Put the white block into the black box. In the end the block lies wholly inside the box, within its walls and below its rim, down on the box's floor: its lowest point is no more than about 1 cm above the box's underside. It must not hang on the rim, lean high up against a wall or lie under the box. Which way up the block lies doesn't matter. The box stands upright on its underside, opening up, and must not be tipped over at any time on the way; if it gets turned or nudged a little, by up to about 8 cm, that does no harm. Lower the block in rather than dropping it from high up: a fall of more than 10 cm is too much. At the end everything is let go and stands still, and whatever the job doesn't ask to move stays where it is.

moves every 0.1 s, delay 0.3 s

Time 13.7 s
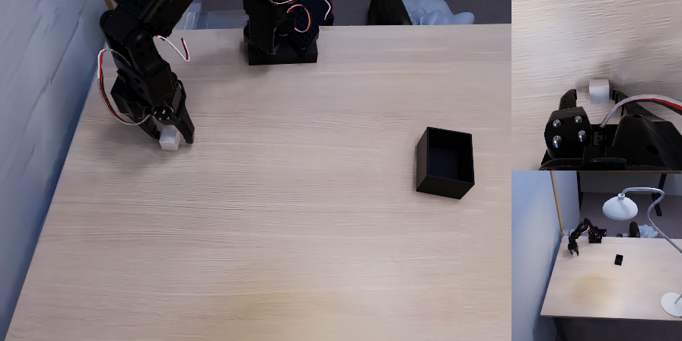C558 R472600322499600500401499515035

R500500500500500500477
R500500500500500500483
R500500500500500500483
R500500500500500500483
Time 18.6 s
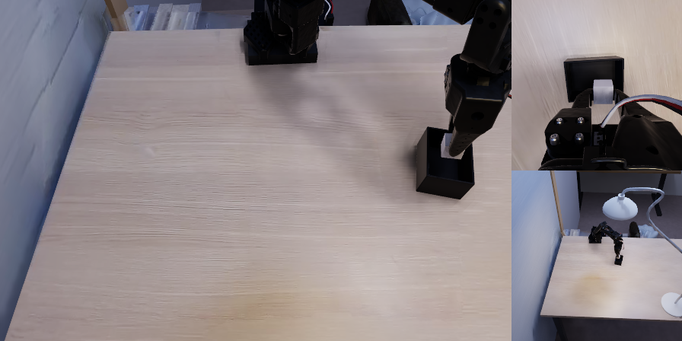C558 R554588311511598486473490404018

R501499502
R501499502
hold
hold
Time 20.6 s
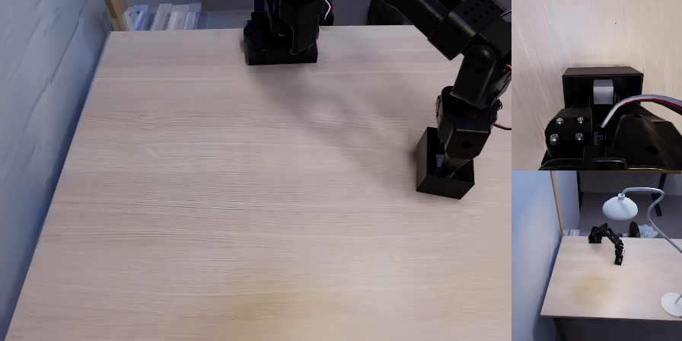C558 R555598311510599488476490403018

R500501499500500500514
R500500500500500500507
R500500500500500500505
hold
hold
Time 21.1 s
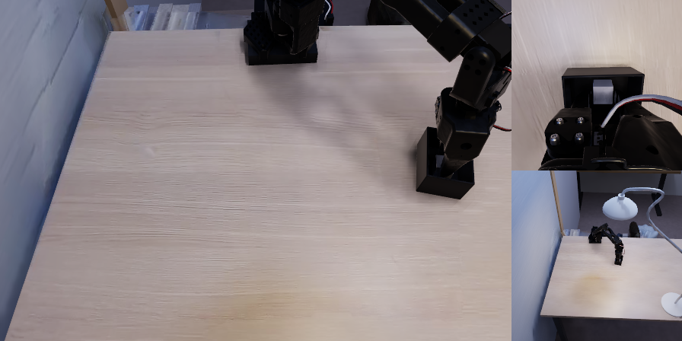C558 R555599311510599488476491403026

hold
R499483501
R498468503
R496462504
R494465507
R496480505
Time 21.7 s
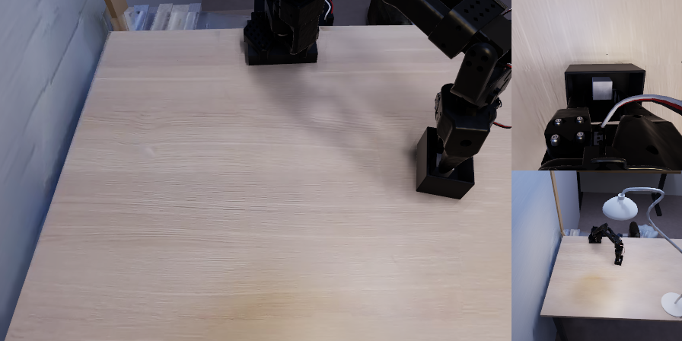C558 R554593312509599489476491403025

R499494501
hold
hold
hold
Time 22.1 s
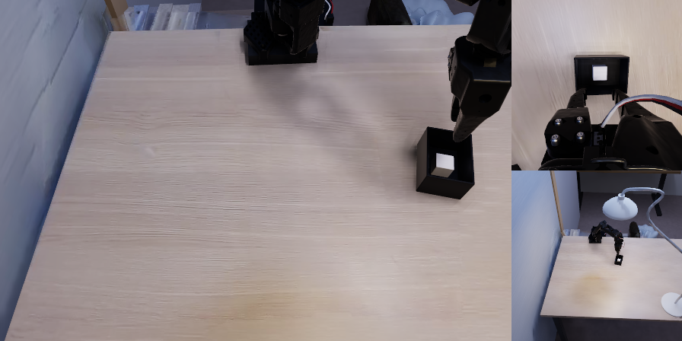C558 R553584313510599487476490403025

hold
hold
hold
hold
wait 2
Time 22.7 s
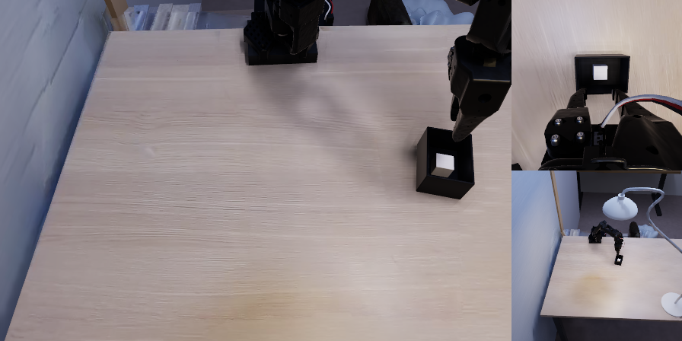C558 R553584313510599488476490403025

hold
hold
hold
hold
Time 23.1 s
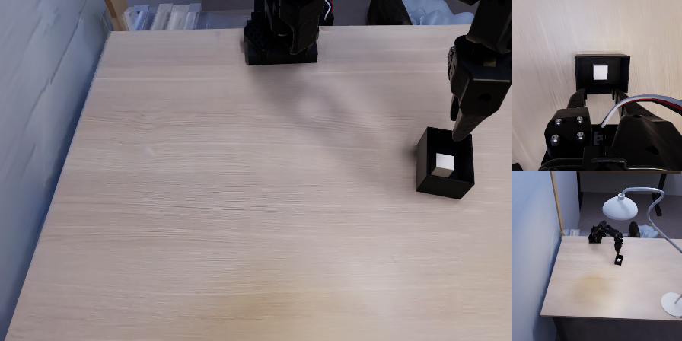C558 R553584313510599488476490403025

done
